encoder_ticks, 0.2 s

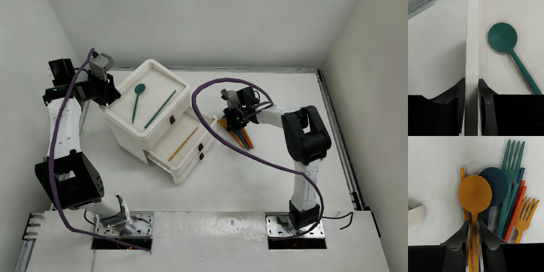R joints 23 118 73 -12 -15 -7, 411 -92 22, 38 42 -82, 58 -80 -15, 9. L joints 19 85 79 -39 43 34, 392 333 267, 71 -48 -51, -56 -83 2, 16. Camera -182 37 964, 50 -1 -87, 0 -100 2
2312,3389,2876,1912,1881,1973,9,2268,3017,2952,1599,2543,2438,16

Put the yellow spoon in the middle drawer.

2312,3389,2876,1912,1881,1973,0,2268,3017,2952,1599,2543,2438,0
